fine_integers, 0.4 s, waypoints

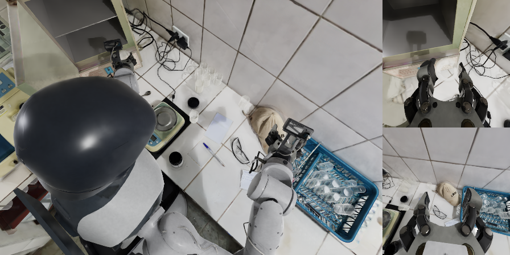R 488 -309 378, 91 19 -38, 21 -98 0, 83. L 382 443 225, 52 76 -39, 83 -56 -1, 49. Camera 123 -211 1016, 24 22 -94, 67 -74 0
48788,-30872,37829,-24986,-2665,-16821,8300,38233,44309,22497,-19956,-10469,-13175,4920

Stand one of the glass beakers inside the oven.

48792,-30871,37835,-24980,-2664,-16828,8236,29382,55748,25248,-17095,-14084,-10617,547
